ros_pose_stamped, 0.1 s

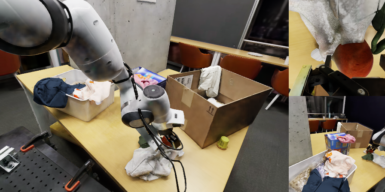R 684 -282 57, 37 -13 -92, 37 93 2, 88. Camera 172 -432 606, 74 44 -51, 54 -84 7
pose: {position: {x: 0.6835, y: -0.2823, z: 0.0568}, orientation: {x: 0.187, y: 0.962, z: -0.028, w: 0.199}}
gripper: {position: 0.0881}

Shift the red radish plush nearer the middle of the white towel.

pose: {position: {x: 0.6862, y: -0.2848, z: 0.0528}, orientation: {x: 0.184, y: 0.961, z: -0.030, w: 0.203}}
gripper: {position: 0.0884}
